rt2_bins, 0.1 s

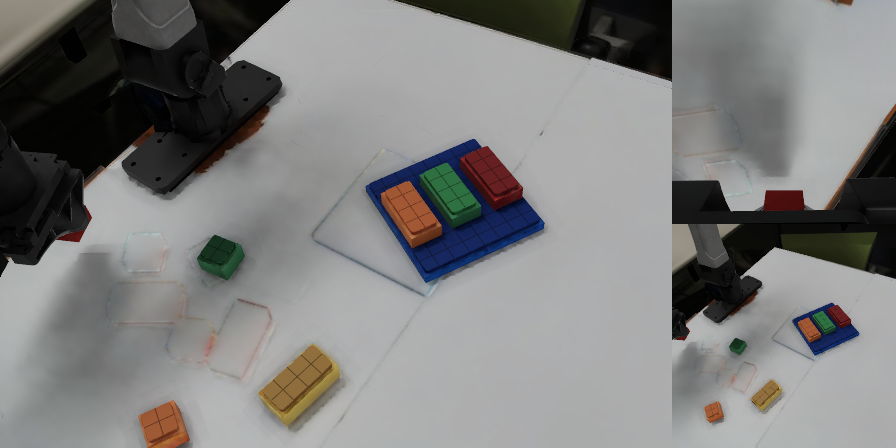R 13 -191 56, 1 -1 -100, -89 -45 0, 28. Camera 557 -349 605, -45 42 -79, 78 61 -12

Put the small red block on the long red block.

0 138 134 130 128 127 132 181
